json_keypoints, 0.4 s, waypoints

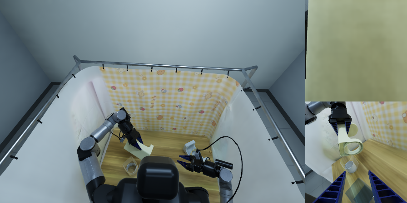R 275 -185 309, 39 90 -20, 80 -44 -41, 47. L 340 84 321, -49 -55 -68, 87 -23 -44, 46. Camera -60 -7 1278, 66 2 -75, 4 -100 1
{"right": {"points": [227.4, -293.1, 333.8, 247.6, -170.6, 323.2, 301.6, -200.4, 295.8]}, "left": {"points": [398.7, 149.2, 402.7, 369.2, 76.2, 306.2, 311.5, 91.3, 335.3]}}

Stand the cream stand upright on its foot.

{"right": {"points": [227.4, -293.1, 333.8, 247.7, -170.6, 323.1, 301.4, -200.3, 295.9]}, "left": {"points": [376.8, 127.8, 392.8, 332.3, 38.0, 323.0, 293.8, 53.3, 343.0]}}
